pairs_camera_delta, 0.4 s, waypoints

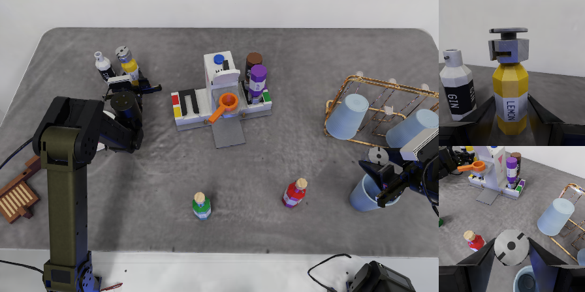R 297 25 549, -44 -29 85, 82 -51 25, 39. L -265 -222 870, -14 -86 48, 99 -16 -1, 40. Camera 726, -1 -46 -89

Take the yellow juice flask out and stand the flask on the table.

R: position x=+0 y=+0 z=+0 rotation rx=-0.1 ry=+0.0 rz=+0.0 grip=-39 | L: position x=-5 y=+2 z=+8 rotation rx=+1.8 ry=-4.3 rz=+0.4 grip=-40
